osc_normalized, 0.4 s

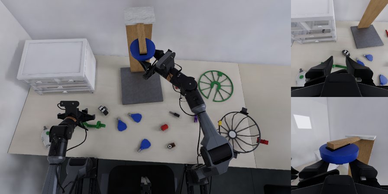R 430 14 468, 61 79 1, 79 -61 -1, 54. L 244 306 240, 63 1 -77, 2 -100 0, 37. Camera -6 -3 1088, 37 0 -93, 6 -100 2

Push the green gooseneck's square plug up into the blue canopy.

[-0.063, -0.093, -0.010, 0.000, 0.000, 0.000, -0.11, -0.025, 0.082, -0.308, 0.039, 0.410, -0.046, 0.28]
